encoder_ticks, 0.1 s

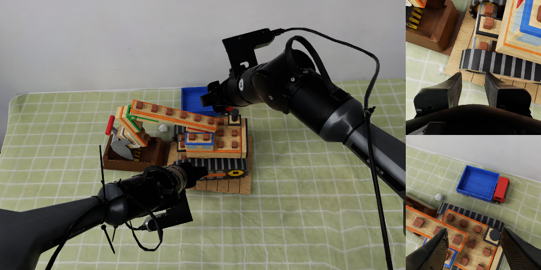R joints 36 101 -94 -8 48 23, 405 -22 252, 55 31 -78, 40 -91 -8, 54. L joints -45 96 -52 39 33 89, 302 90 81, 50 0 -87, 21 -97 12, 31. Camera 13 -3 711, 54 5 -84, 1 -100 -5
2459,3201,976,1953,2597,2305,54,1539,3141,1456,2497,2428,3057,31

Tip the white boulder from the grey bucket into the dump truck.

2436,3256,862,2069,2633,2107,54,1573,3109,1482,2431,2400,3005,36
